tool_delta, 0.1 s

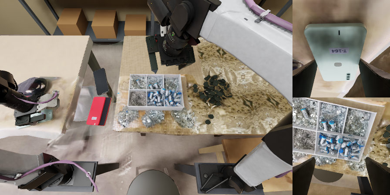R 72 372 296, -7 91 40, 98 -1 18, 86. L -495 551 176, 3 100 -1, 29 -2 -96, 71. Camera 571, -1 90 43, 100 1 0

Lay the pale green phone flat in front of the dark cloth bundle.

R500500500500500500501 L494499491503499500459
